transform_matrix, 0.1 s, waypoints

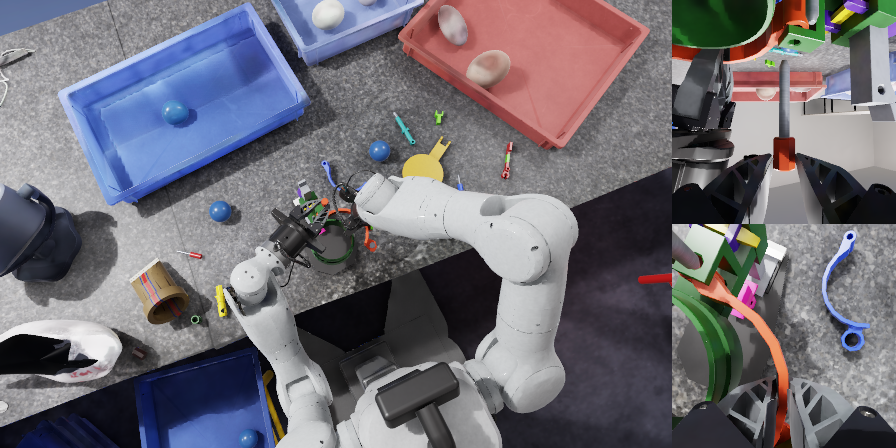R 434 -101 166, 21 8 -97, 46 -89 2, 7. L 473 -19 269, 45 -86 -25, 89 46 1, 16. Camera 191 77 1257, 22 -10 -97, -41 -91 0
right matrix: 0.864 0.458 0.210 0.434 0.451 -0.889 0.084 -0.101 0.226 0.022 -0.974 0.166; gripper: 0.007
left matrix: -0.109 0.886 0.451 0.473 0.230 0.464 -0.855 -0.019 -0.967 0.010 -0.255 0.269; gripper: 0.016

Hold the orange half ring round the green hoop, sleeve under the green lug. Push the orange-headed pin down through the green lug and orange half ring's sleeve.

right matrix: 0.866 0.455 0.207 0.434 0.449 -0.890 0.079 -0.100 0.220 0.024 -0.975 0.166; gripper: 0.000
left matrix: -0.112 0.886 0.450 0.473 0.233 0.464 -0.855 -0.019 -0.966 0.009 -0.259 0.269; gripper: 0.000
